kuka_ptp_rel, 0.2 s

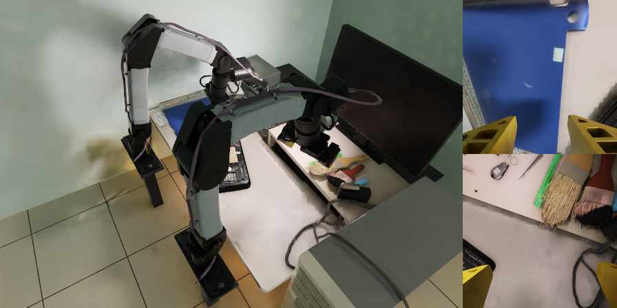R joints 2 90 86 -67 -5 -14, 344 -202 191, 31 10 -95, 29 -96 0, 94. L joints -9 101 71 -62 -18 -4, 309 235 73, 2 31 -95, -9 -95 -31, 44. Camera -123 -568 787, 36 58 -73, 84 -53 -1

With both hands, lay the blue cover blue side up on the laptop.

R: GRIP(94.4)
L: PTP_REL {A1 -0.04, A2 0.20, A3 -0.65, A4 0.82, A5 0.00, A6 -0.07}
L: GRIP(43.7)
